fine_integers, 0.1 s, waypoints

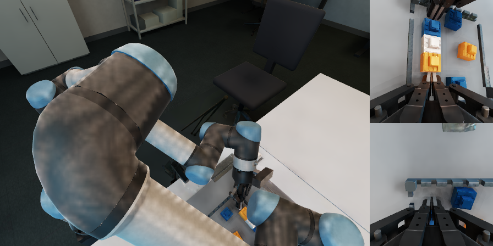R 462 -654 29, 0 14 -99, -100 -7 -1, 1. L 457 -526 26, -31 -45 -84, -92 -8 38, 1. Camera 185 -579 712, 35 54 -77, 84 -55 0
46156,-65375,2904,-22241,20641,1555,119,45681,-52629,2577,19639,-16590,754,135

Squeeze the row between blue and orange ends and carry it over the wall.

46146,-64985,2875,-22223,20633,1723,0,45712,-52911,2578,19701,-16523,785,0
